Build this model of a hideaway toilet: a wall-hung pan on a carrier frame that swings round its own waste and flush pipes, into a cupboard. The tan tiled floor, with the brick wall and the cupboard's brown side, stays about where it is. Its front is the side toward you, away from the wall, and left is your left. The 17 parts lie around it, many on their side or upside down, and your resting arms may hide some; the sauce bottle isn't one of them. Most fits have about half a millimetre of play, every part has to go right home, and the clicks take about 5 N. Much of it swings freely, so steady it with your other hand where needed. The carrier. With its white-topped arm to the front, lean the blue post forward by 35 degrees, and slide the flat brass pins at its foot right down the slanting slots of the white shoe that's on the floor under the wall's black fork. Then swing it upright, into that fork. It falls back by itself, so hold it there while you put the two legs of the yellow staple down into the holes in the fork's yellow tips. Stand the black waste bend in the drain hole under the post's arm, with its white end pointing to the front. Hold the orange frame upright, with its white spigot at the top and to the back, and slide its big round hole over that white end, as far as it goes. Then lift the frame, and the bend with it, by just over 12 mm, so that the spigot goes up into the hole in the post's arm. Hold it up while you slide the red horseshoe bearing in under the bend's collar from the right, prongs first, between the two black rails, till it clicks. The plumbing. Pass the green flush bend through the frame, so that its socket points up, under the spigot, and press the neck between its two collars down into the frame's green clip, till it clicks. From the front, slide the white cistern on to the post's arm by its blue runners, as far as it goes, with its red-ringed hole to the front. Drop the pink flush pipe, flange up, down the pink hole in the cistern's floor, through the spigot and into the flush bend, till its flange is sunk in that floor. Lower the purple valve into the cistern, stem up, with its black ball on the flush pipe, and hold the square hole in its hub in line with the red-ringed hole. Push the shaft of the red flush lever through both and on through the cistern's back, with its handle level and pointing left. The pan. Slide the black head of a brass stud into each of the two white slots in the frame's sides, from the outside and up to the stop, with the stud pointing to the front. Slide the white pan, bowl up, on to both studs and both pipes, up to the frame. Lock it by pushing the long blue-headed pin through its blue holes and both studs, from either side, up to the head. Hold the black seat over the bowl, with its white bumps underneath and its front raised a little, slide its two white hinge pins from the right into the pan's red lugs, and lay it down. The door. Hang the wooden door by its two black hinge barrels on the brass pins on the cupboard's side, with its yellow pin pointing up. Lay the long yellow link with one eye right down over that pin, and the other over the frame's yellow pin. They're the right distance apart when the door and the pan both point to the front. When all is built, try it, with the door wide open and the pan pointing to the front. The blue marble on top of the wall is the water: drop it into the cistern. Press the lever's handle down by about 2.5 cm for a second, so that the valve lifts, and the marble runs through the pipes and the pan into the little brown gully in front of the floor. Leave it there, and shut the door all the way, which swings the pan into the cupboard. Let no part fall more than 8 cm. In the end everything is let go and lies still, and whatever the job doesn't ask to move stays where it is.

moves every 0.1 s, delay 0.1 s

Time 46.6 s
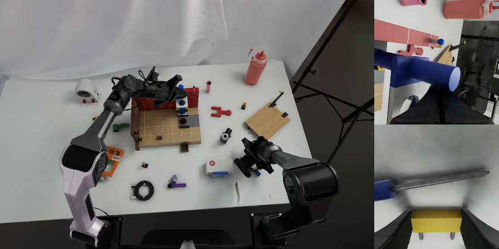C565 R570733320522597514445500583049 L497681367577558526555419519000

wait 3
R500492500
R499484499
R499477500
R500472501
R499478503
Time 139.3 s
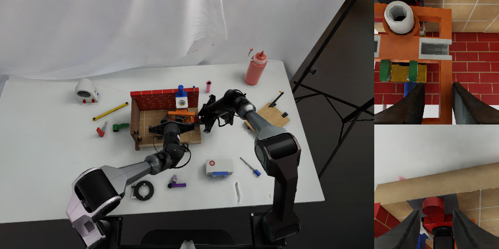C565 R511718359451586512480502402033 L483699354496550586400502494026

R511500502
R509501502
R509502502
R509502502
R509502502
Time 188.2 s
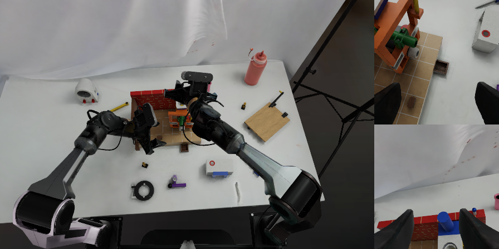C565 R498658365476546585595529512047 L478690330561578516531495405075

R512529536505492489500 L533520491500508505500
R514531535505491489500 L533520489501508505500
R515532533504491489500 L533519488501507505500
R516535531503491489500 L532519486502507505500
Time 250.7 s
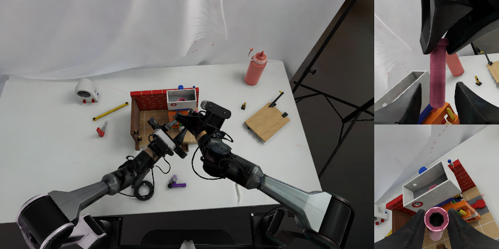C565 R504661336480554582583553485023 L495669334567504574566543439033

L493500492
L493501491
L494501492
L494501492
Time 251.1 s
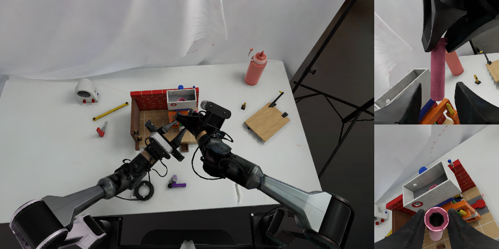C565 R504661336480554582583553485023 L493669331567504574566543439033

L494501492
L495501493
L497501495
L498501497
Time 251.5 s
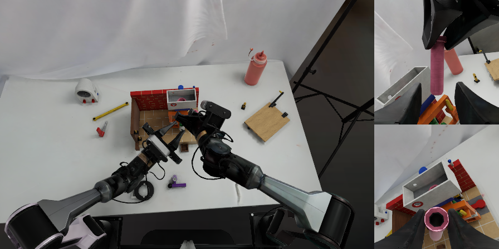C565 R504661336480554582583553485023 L492669329567504574566543439033

L499501498
hold
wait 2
L494505506500497503528
L489510514501492506528
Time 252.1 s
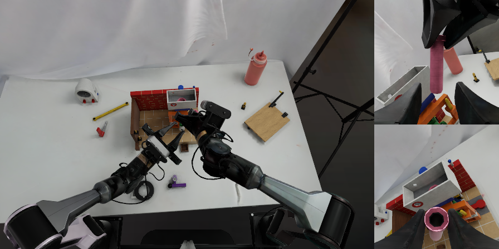C565 R504661336480554582583553485023 L491669329567504575566543439040

L483516521502488510514
L479523526501486513500
L477527527500485514500
L476527526500485515500
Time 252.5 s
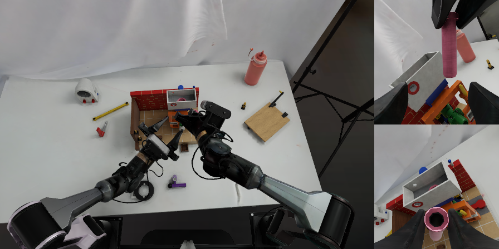C565 R504661336480554582583553485023 L485674335556509583567553449060

R498493507500498495490 L476526524499486515500
R495487515499496490490 L476525523499486515500
R493483522498493486490 L478522520499488514500
R495486525497493484490 L480521517498489512500
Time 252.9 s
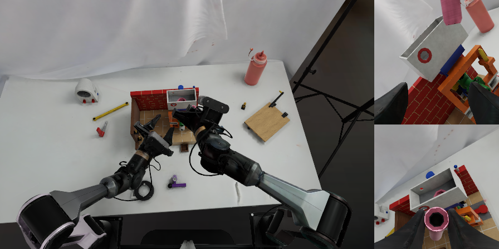C565 R502656339480554582586549489023 L478681340543517589565563457060

R495488525496492484490 L487513512499493508500
R495489525496490485490 L494507508499496504500
R493491524497488485490 L498503505
R492493524498486485490 L500502504
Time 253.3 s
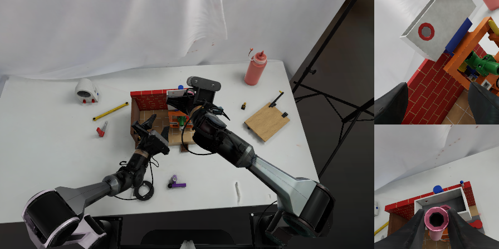C565 R500650347481559579594533497023 L474685343535521591562568461060

R490499522499485484490 L500502504
R490503521500485484490 L500501504
R489510520501485484490 L500501503
R489515520502484484490 L500501502
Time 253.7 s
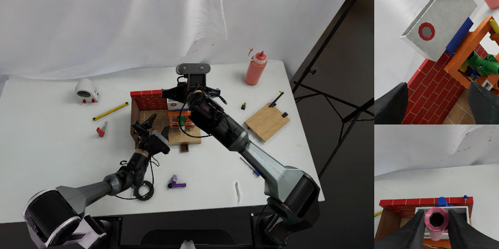C565 R497647354479562576598516514023 L474685343534521592562568461060

R491523517502488487490 L500501501
R492525514502491492490
R493525510502494496490
R495524509501495497490
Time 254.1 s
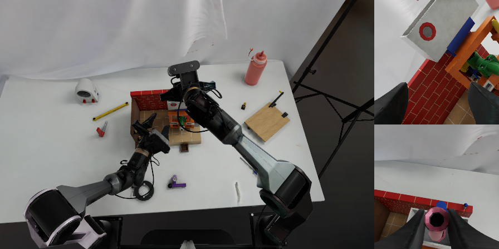C565 R495653358478563574596502527023 L474685344534521592562568462060

R497517507501497498490
R499515505
R499514504
R499515503
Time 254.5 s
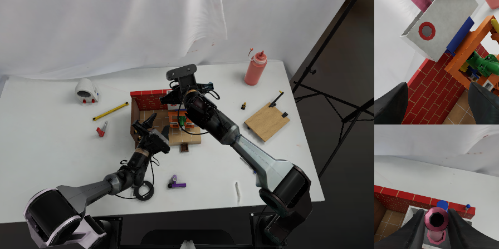C565 R494658360477563574595499531023 L474685344534521592562568461060

R499513503
R499513503
R499513502
R500512502
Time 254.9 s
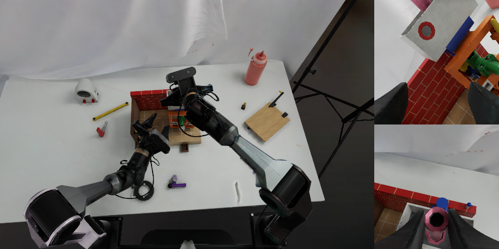C565 R494661360477563574595498531023 L474685344534521592562568461060

R500508502
R500505502
R500503502
R500503502
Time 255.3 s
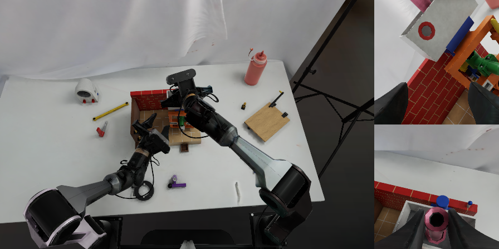C565 R494663360477563574595498531023 L474685344534521592562568461060

R500504502
R500503501
R500502501
hold
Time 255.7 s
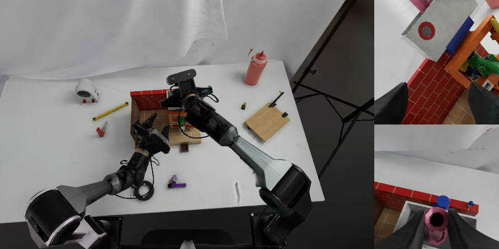C565 R494663360477563574595499531023 L474685344534521592562568461060

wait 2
R500502500498500500490
R499503501496499500490
R499504502495499500490
R499504502494499499490
R500503501496500499490
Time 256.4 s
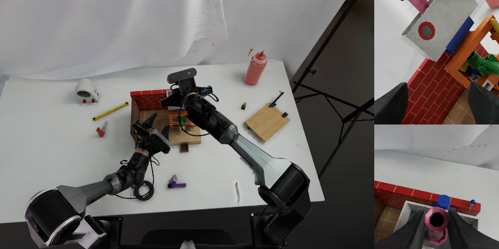C565 R493664361476565572595501531023 L474685344534521592562568461060

hold
hold
hold
hold
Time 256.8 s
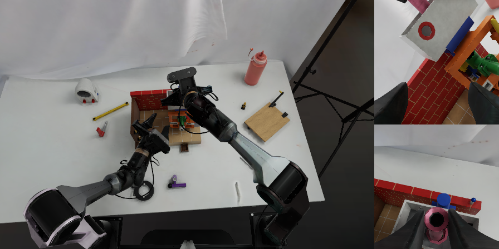C565 R494665361476567570595502530023 L474685344534521592562568461060

hold
hold
hold
hold
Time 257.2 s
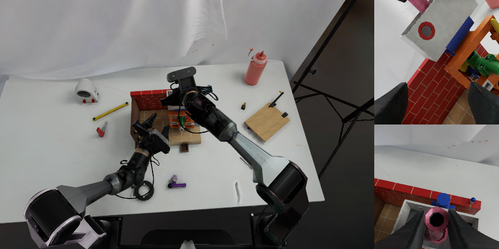C565 R494665361476567570595501531023 L474685344534521592562568461060

R499500499504499500490
R498501499507499500490
R497501499507499500490
R497496498505499501490
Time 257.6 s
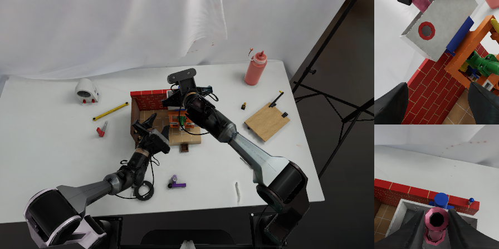C565 R494667362478566572595499530023 L474685344534521592562568461060

R497493497503499501490
R498493497
R498494496
R498494496
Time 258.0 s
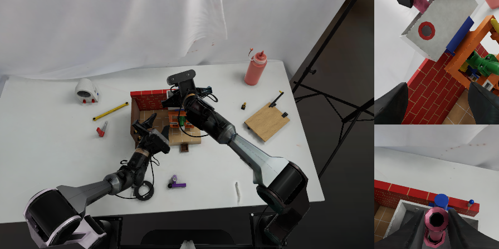C565 R494667362478564573595498531023 L474685344534521592562568461060

R498495497
R499498499
hold
hold
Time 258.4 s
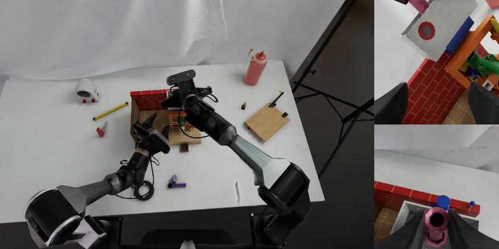C565 R493665361477563574595499531023 L474685344534521592562568461060

hold
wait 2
R500503500
R500505500
R500507500
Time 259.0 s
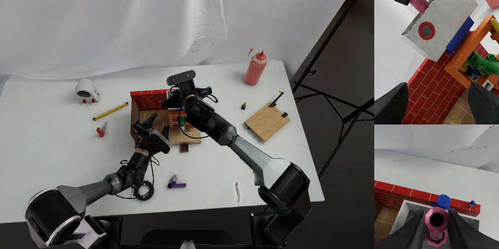C565 R493666361476563574595499531023 L474685344534521592562568461060

R500508500
R499508500
R499508500
R499508500
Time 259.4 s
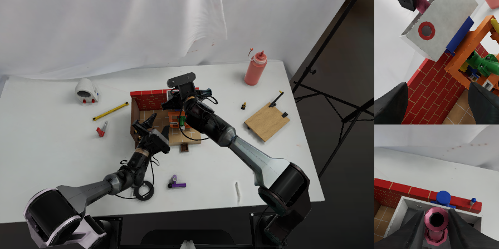C565 R494668361477563574595499531023 L474685344534521592562568461060

R499509500
R500507500
R500504500
hold
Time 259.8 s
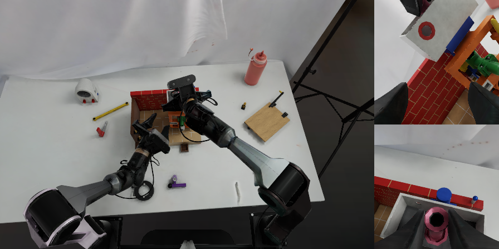C565 R494671361476563574595499531023 L474685344534521592562568461060

hold
hold
R500501500500500501514
R500501500500500501513
R500500500500500500510
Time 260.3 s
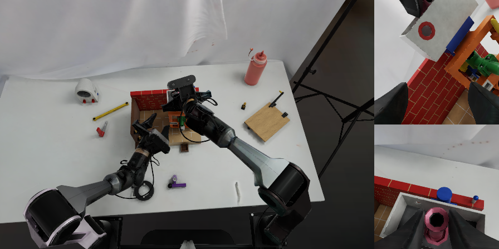C565 R493671361476563574595499531029 L474685344534521592562568461060

hold
hold
hold
hold
